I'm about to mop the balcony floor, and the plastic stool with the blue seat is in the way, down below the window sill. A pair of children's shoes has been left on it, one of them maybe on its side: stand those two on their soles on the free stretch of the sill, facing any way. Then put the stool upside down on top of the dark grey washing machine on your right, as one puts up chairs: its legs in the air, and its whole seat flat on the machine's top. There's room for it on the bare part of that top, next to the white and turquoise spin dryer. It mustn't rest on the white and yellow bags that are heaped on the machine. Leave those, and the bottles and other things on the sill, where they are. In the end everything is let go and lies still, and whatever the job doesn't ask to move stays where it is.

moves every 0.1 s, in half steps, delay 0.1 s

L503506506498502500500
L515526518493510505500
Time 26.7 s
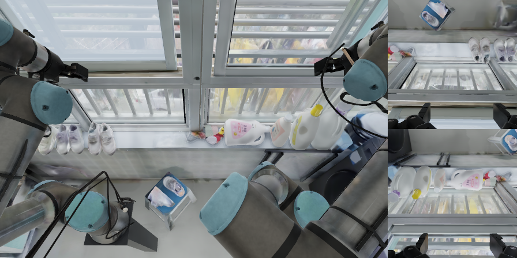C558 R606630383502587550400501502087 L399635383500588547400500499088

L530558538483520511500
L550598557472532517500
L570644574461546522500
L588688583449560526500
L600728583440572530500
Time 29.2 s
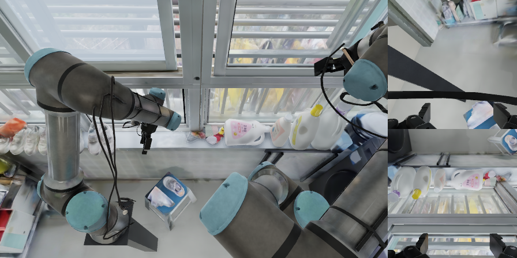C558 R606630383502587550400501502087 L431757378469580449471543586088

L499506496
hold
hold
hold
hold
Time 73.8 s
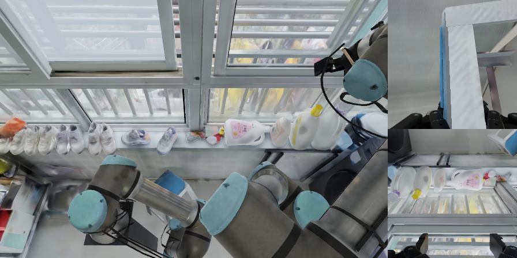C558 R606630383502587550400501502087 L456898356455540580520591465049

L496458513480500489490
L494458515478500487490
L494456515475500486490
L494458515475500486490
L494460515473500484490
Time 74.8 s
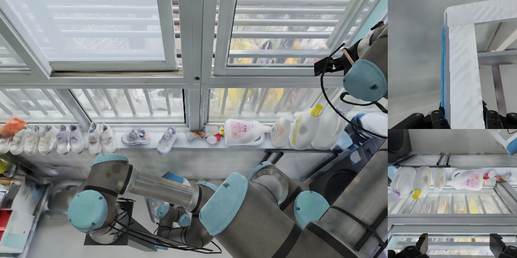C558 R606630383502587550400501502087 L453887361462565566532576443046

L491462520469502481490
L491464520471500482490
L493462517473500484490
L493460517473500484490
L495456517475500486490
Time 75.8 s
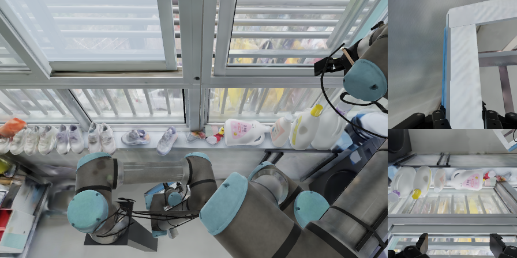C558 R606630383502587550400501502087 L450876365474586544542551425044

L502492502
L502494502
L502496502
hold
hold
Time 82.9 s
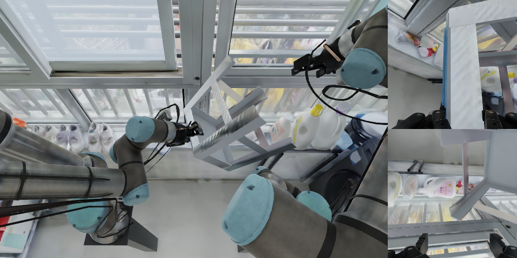C558 R585637389476590537403478491087 L502695364556575535573435522044

R297556496451474546500
R265560474438470546500
R251560452430470543500
R299548457443476533500
R307544445442478527500
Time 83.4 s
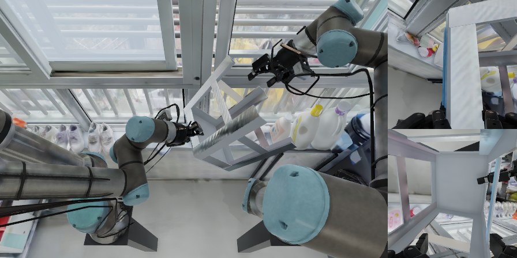C558 R549647388447585503415448487087 L502695364556575535573435522044

R348532451452482520500
R395522462465488512500
R433514474477492508500
R463506486488496504500
R483504493494498501500
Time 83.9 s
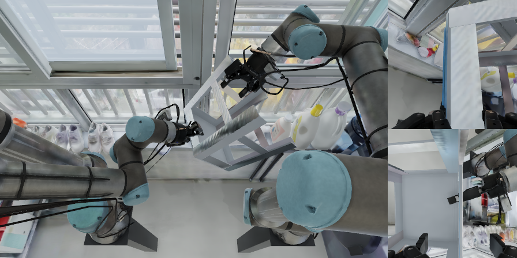C558 R528652382440577480422438493087 L502695364556575535573435522044

R491502497
R496500499
hold
hold
hold
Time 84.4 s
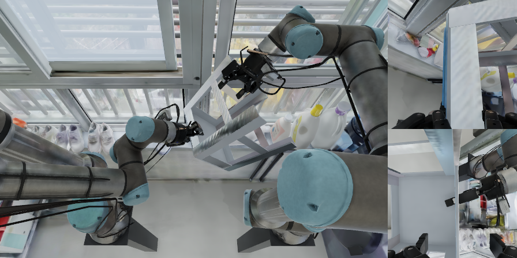C558 R526652381440577478422437494087 L502695364556575535573435522044

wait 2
R494510499500500500478
R487518496500500500478
R483524493500500500478
R478528491
R478528491500500502489
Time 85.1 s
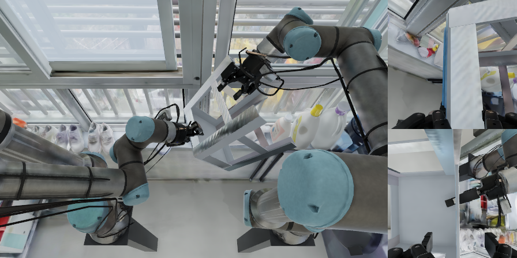C558 R525654381440577478422438494070 L502695364556575535573435522044

R478526491
R481522493
R483520495500500502478
R485518494500500500478
R485516494500500500478
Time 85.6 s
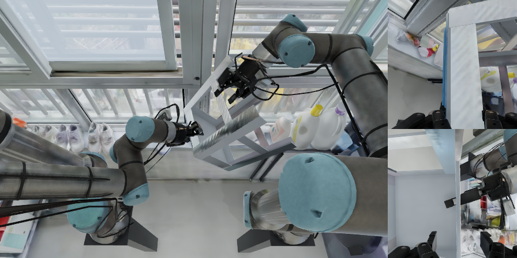C558 R523658380440576478423437494065 L502695364556575535573435522044

R487516494
R487514494500500500489
R487514496
R489512496
R489512496
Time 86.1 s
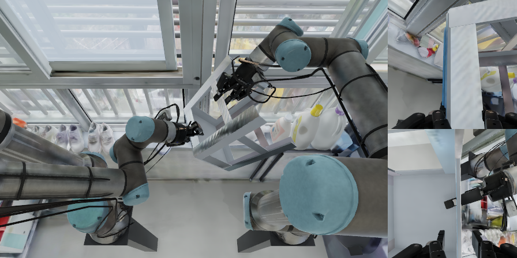C558 R521660379440577478422437494043 L502695364556575535573435522044

R491510497
R491510497
R493508497
R493508497
R493508497
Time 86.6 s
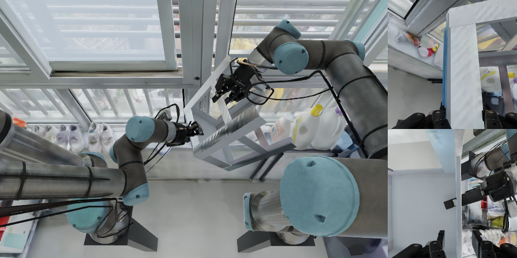C558 R520661378440577478422437494043 L502695364556575535573435522044

R493508497
R493508497
R493506497
R493506497
R493506497
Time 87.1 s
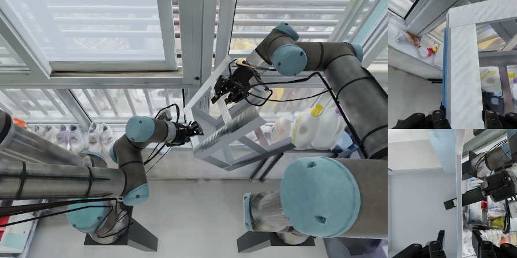C558 R519662378440577478422437494043 L502695364556575535573435522044

R493506497
R494506499
R496506499
R496504499502500502460
R498504498500500502460
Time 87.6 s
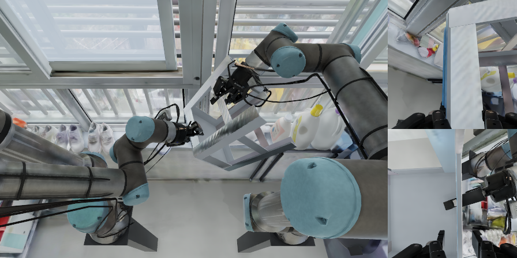C558 R518663378440577478422437494043 L502695364556575535573435522044

R498502498500500502460
hold
R500500500500498500468
R500500500500500500483
R500500500500500500493
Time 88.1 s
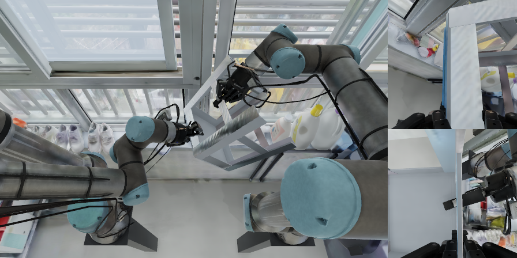C558 R518664378439576478423437494007 L502695364556575535573435522044

R500500500500500500493
R500500500500500500493
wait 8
L500500500500500500539
L500500500500500500539
L500500500500500500539
L500500500500500500539
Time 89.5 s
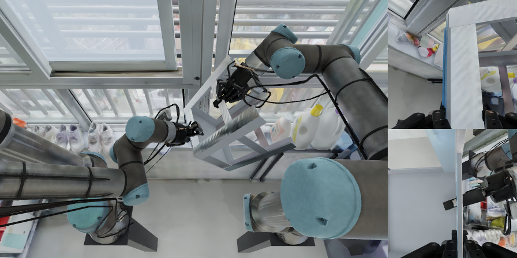C558 R518664378439576478423437494007 L502695364556575535573435522048

L500502498500500502532
L500502498500500502516
hold
hold
hold
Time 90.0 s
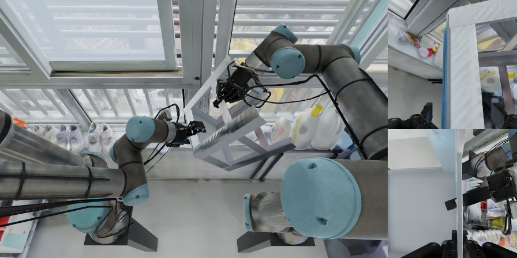C558 R518664378439576478423437494007 L502695364556575535573435522083

hold
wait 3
L493488497
L487480492
L480472489
L475468486
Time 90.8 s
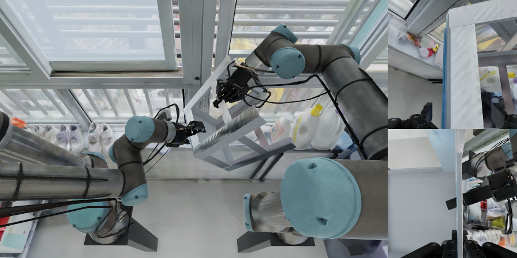C558 R518664378439576478423437494007 L501694363556575535573436522083

L473466484
L473466482
L473468484
L473468484
L473468484
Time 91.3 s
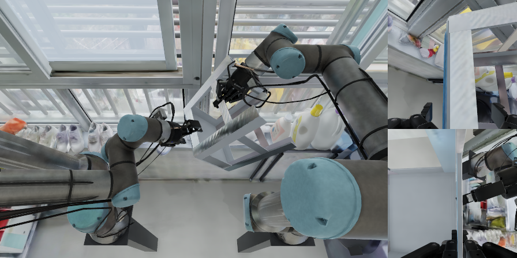C558 R518664378439576478423437494007 L498690361556575535573435522083

L473466484
L473464482
L471464482
L471464482
L473466484
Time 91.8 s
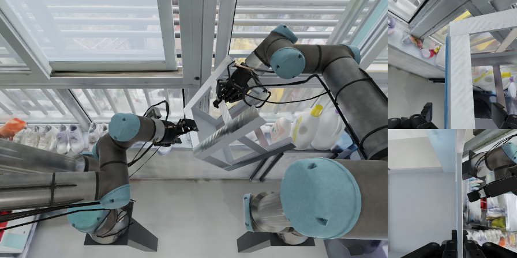C558 R518664378439576478423437494007 L493684358556575535573436522083

L480476489
L487484492
L493492495
L496496499
hold
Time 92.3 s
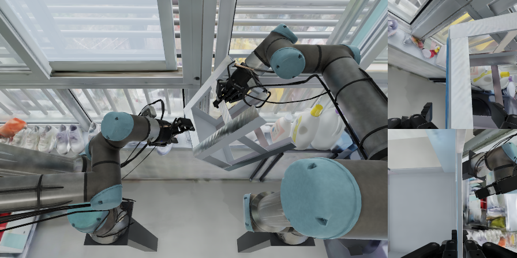C558 R518664378439576478423437494007 L491681357556575535573436522083

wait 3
R507500503
R522498513502504500493
R551494526504510499493
R585488541506518497493
R622484554510526496492
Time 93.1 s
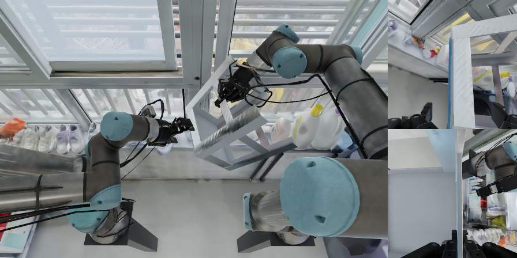C558 R520664379439576479423437495007 L490680357556575535573436522083

R658480562512532496493
R692476565514540496493
R722474558513544494493
R749472548515550492493
R768470530515554490493
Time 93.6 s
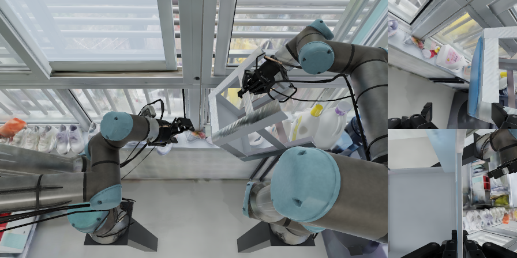C558 R544661388438578495421438505007 L490680357556575535573436522083

R709476516511542492493
R718476498511544490493
R724476481511546490493
R745474459510552486492
R760472439512558484492
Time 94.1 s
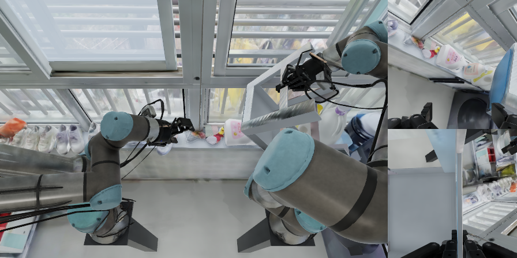C558 R576657391442581512422441519007 L491680357556575535573436522083

R700480444508546489492
R695480427506546487493
R685480412506546487493
R688480395504548485493
R684480382504550485493
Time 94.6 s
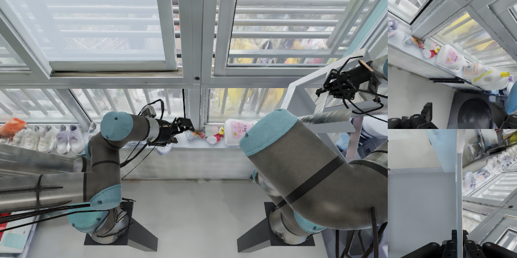C558 R612653382455583532426445538007 L491680357556575535573436522083

R668480374502550486493
R646482376502546486493
R623484381500542488493
R599488395500536490493
R575490413501528492492
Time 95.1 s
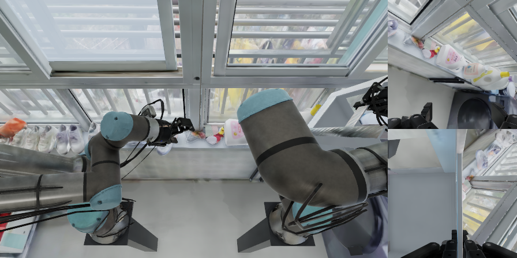C558 R637650364470586542433450555007 L491680357556575535573436522083

R551494435499520494493
R532496459499512496493
R516498475500508498493
R508500487
R503500493
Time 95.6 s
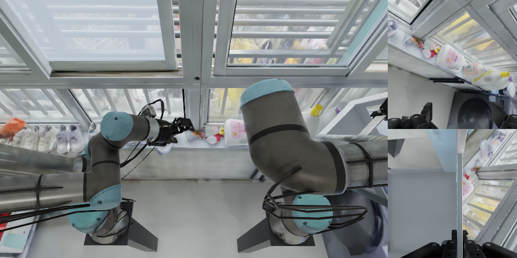C558 R644649355477586545438452562007 L491680357556575535573436522083

hold
hold
hold
R510500498
R536498494496504501493
R577496486492508499493
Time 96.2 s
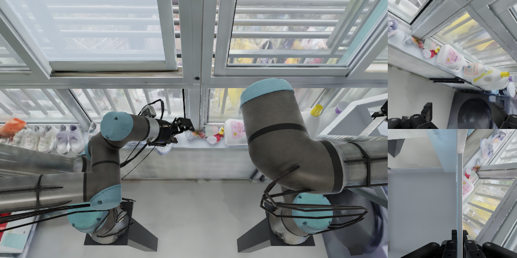C558 R645649354478586545439452563007 L491680357556575535573436522083

R628496476486516500492
R683500465482522501492
R734512453476530502493
R780528441472536502493
R729528452478530501492
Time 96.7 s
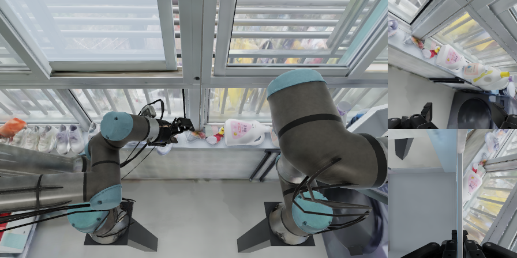C558 R665649350481589540445456571007 L491680357556575535573436522083

R756546443476532500493
R779570434474536500493
R726560446480530499492
R759586433476536500493
R690568450482526499492
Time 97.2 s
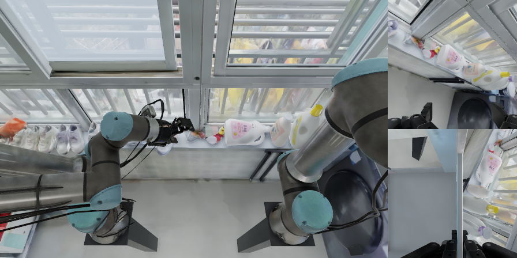C558 R704656342486594531459466584007 L491680357556575535573436522083

R727596436479532497493
R753626424477538498493
R708608435481532497492
R727634424479536497492
R665604443483526497492
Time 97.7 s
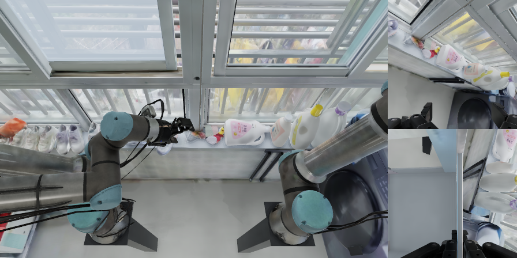C558 R737671332492597523473476593007 L491680357556575535573436522083

R682628435481530497493
R689646428481532495492
R651620442485526496493
R652632437485528496493
R636630440485526496493
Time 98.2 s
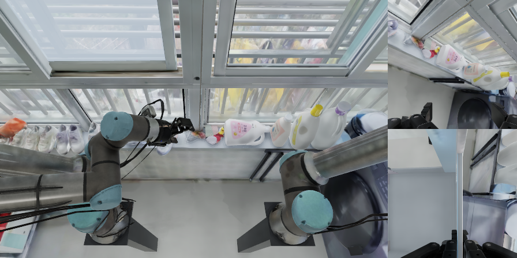C558 R764690322496599515488485598007 L491680357556575535573436522083

R623624444487526496492
R598602454489520496492
R566570469493514497492
R540542482496508499492
R521522491
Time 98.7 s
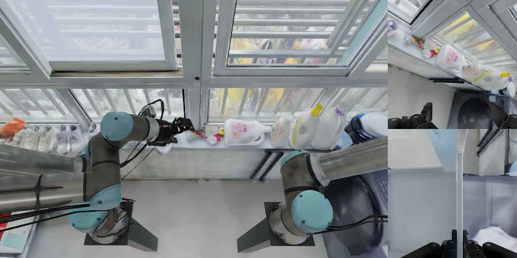C558 R780705315499600510498490600007 L491680357556575535573436522083

R512512496
R506506499
R504502499
hold
hold
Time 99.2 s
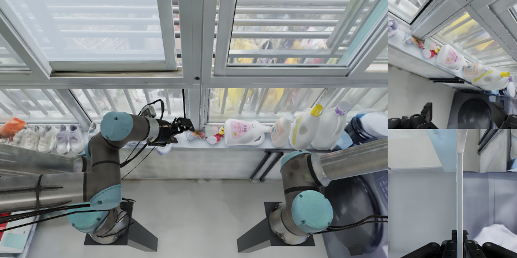C558 R782708314499600509500491600007 L491680357556575535573436522083

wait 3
R501510506496500499492
R504522512494500499492
R506532515492500499492
R507542517490500500492
R507544519490500500492
R507546519488500500492
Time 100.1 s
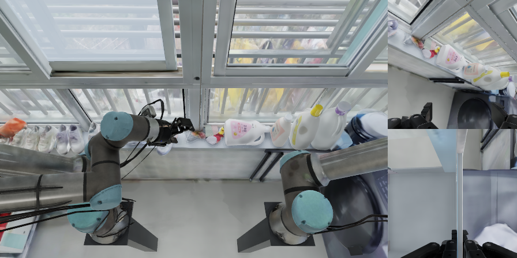C558 R783711315500600506500494600007 L491680357556575535573436522083

R507546519488500502492
R507546519488500502492
R509546519488500502492
R509544519488500500492
R509544519488500500492
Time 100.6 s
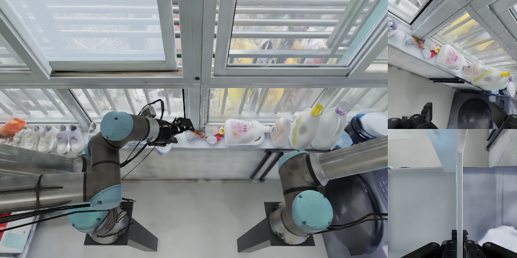C558 R784718318500600499500501600007 L491680357556575535573436522083

R509544519488500500492
R509544519488500500492
R509546519488500500492
R509546519488500500492
R509544519488500500492
